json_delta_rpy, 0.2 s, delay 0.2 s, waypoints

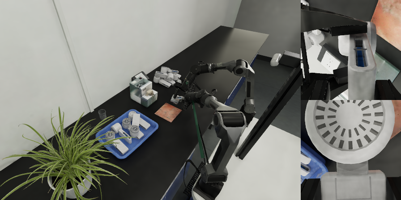R 389 -57 129, 13 58 -80, -71 -51 -48, 44. L 348 -27 181, 69 -40 -61, -11 77 -63, 35. Camera 0 741 842, 48 -60 -64, -78 -62 0

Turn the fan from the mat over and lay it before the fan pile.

{"right": {"position": {"x": 21.1, "y": -39.3, "z": -0.7}, "rotation": {"roll": -2.7, "pitch": -6.1, "yaw": 3.0}, "grip": 0.00}, "left": {"position": {"x": -12.9, "y": 42.5, "z": 11.9}, "rotation": {"roll": -1.7, "pitch": 5.0, "yaw": 6.4}, "grip": 0.40}}
